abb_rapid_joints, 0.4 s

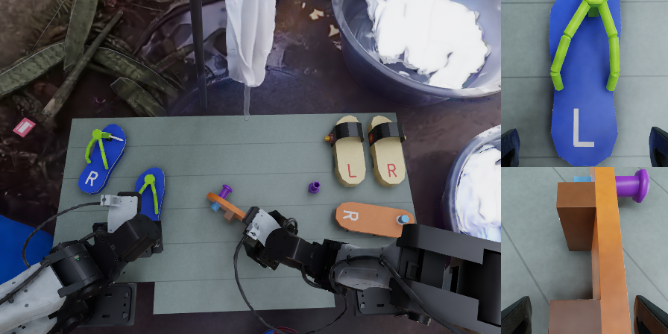R joints 70 104 21 37 11 11, 145 -25 125, 41 59 -70, 82 -57 0, 67. L joints -52 60 15 -26 -23 -49, 160 235 155, 49 0 -87, 1 -100 0, 88. Camera 55 3 883, 31 -3 -95, -3 -100 2
T_ROB_R: MoveAbsJ [70.3,103.9,21.0,37.3,10.5,10.8], vmax, fine, tool0;
T_ROB_R: g_MoveTo 67.5;
T_ROB_L: MoveAbsJ [-52.3,59.8,14.9,-26.2,-23.0,-48.9], vmax, fine, tool0;
T_ROB_L: g_MoveTo 87.8;

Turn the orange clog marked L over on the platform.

T_ROB_R: MoveAbsJ [69.6,103.9,20.7,37.2,9.6,9.7], vmax, fine, tool0;
T_ROB_R: g_MoveTo 68.5;
T_ROB_L: g_MoveTo 88.7;
